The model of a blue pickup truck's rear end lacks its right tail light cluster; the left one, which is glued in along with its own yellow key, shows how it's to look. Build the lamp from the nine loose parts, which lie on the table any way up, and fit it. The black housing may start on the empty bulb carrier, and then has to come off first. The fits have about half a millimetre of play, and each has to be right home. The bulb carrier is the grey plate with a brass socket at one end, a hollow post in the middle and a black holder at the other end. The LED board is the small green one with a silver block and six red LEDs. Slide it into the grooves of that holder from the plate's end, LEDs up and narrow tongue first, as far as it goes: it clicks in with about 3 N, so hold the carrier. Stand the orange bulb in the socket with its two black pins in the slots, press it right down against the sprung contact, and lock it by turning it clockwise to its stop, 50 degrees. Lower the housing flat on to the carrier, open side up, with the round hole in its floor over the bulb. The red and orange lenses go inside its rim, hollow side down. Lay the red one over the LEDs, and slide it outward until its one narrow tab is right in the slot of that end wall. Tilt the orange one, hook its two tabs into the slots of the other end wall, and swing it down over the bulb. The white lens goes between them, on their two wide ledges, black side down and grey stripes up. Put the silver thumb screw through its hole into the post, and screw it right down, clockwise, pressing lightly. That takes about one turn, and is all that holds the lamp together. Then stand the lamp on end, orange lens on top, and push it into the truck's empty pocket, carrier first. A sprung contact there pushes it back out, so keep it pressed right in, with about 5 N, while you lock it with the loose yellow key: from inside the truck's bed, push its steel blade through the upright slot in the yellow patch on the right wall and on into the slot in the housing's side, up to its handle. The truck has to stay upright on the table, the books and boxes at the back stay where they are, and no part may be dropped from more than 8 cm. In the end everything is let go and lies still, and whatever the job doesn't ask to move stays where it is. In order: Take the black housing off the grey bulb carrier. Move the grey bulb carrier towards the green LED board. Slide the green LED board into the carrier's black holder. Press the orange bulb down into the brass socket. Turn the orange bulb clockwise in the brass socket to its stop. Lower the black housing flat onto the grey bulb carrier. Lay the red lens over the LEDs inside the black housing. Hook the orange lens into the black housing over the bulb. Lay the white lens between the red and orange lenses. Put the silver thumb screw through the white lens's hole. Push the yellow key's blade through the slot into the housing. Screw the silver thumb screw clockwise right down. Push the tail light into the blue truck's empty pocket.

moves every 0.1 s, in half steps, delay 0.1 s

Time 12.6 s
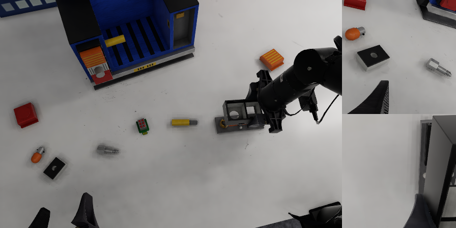C567 R558656317473596500504501400052 L453644265494542591591464523100

R593510496501514496490
R592510492500516498490
R590508493502516498490
R587508489502516498490
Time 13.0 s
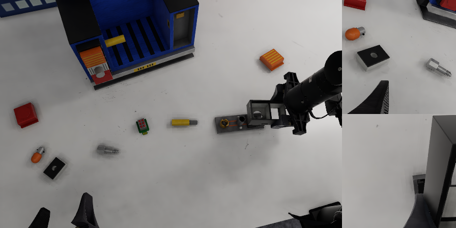C567 R573659315475597500495499400052 L453644265494542591591464523100

R584508482504518499490
R582510479504520501490
R580512473504520501490
R577512468504520499490
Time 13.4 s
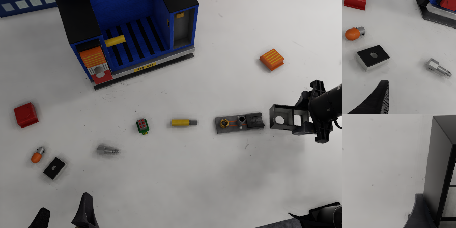C567 R585661311475597502486498401052 L453644265494542591591464523100

R574512463504520499490
R550506476504514499490
R540514478504512501490
R533520479502510500490
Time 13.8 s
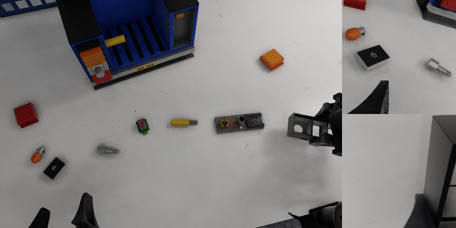C567 R595663305475597505476499403052 L453644265494542591591464523100

R532522476502510500490
R529518480502510498490
R521512488504508499490
R513512497
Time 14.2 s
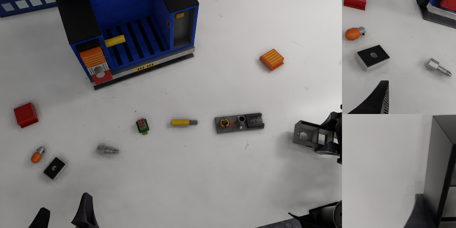C567 R600668301475597506470498405052 L453644265494542591591464523100

R507514504
R505516505
R503518503
R504518501
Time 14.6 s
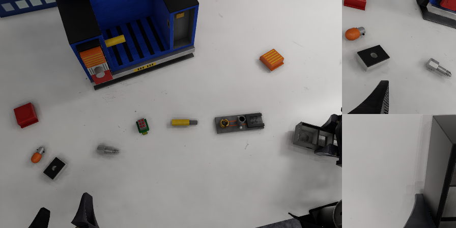C567 R601670301475597508469500405052 L453644265494542591591464523100

R504518501
R504516501
R504512501
R504512501
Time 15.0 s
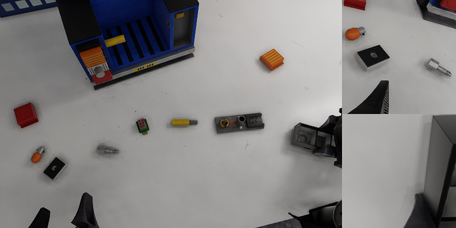C567 R600671301475596509469501405052 L453644265494542591591464523100

R504512499
R504512499
R504512499
R504512499
R504512499
R504512499
R502506498
R500500500500500500490
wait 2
R500502500500502500517
R500502500500500500517
